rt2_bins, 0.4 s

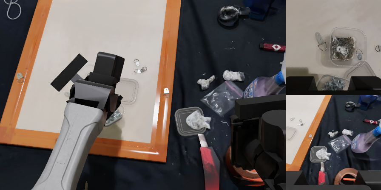R 410 -194 163, 71 6 -70, 9 -100 1, 28. L 548 93 39, 43 22 -88, 71 -69 18, 16. Camera 217 13 836, 42 -2 -91, -4 -100 0

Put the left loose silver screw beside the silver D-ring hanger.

0 128 128 128 128 128 128 158 128 129 126 128 128 128 198
